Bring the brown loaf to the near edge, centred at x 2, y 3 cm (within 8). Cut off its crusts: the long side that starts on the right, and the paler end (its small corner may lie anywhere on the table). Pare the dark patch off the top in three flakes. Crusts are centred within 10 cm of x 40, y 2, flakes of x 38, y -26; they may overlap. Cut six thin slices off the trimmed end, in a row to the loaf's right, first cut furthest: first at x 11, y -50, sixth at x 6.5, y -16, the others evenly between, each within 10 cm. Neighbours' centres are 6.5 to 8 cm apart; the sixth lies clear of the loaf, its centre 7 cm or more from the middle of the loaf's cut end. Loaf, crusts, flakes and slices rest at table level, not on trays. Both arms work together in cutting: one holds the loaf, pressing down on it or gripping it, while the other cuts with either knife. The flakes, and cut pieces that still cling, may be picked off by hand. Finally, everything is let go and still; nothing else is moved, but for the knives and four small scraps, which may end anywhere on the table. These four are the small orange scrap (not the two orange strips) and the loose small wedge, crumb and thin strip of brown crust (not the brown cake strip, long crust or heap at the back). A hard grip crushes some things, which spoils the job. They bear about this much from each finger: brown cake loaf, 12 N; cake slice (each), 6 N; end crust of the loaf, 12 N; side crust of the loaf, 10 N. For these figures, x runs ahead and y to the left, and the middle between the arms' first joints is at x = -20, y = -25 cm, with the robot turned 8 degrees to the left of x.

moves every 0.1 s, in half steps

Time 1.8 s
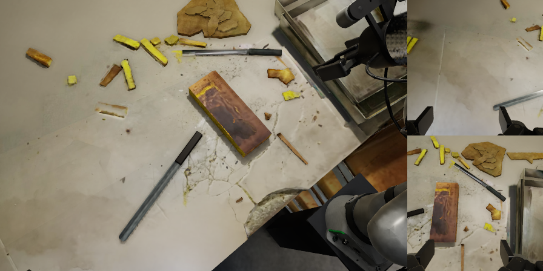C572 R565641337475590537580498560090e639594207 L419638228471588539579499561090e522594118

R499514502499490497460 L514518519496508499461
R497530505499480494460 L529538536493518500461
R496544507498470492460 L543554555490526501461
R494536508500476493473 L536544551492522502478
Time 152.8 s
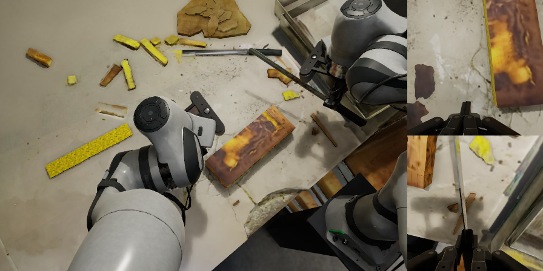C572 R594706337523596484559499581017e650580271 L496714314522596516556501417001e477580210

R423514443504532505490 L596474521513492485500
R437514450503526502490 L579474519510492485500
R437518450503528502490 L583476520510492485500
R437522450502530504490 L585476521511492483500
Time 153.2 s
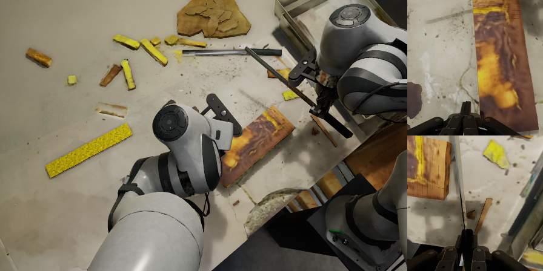C572 R586707331520597483567499574017e648580272 L507713314526595519558501418001e479580210

R430526446502534504490 L595476523512492482500
R444524455503528502490 L578478524510492485500
R455532463502520501490 L583482524510494485500
R463542468502516501490 L586484526511492483500
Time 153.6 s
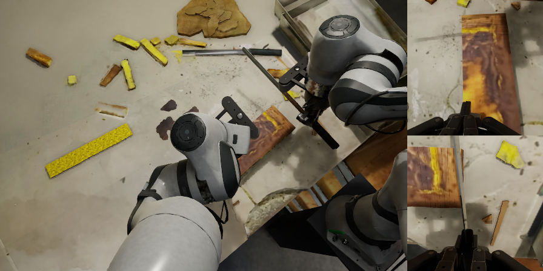C572 R578710326516597482576499565017e645578274 L520712313530592524560501420001e481580210

R465550469502516501490 L598488530513492480500
R475546473500514500490 L582490529509492482500
R481554478500510500490 L572510529508494484500
R487560484500508500490 L558522532507494486500
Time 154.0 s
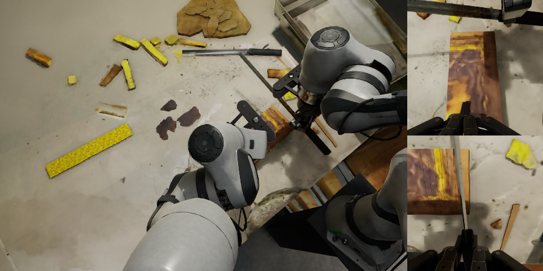C572 R575716323515597482578500563017e639576278 L531713313534590528562501421001e483581212

R488562485500508500490 L554530534506494487500
R493548486500508500490 L543522533505496489500
R495530489501506498490 L530520534505496489500
R495518489 L522514539504496491500
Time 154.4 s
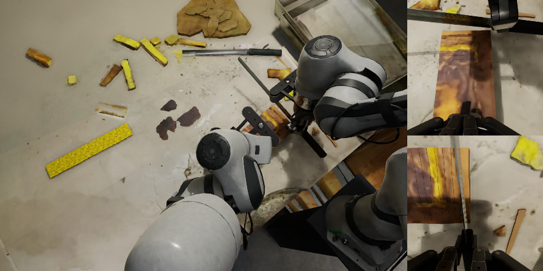C572 R575722323516597482578498563017e632574281 L535719312535589529562501422001e482584216

R493512488499506502490 L517512540504496491500
R492510487498506503490 L517510540506498492500
R492508487498506503490 L515508542506498492500
R493508488 L517502543506498492500
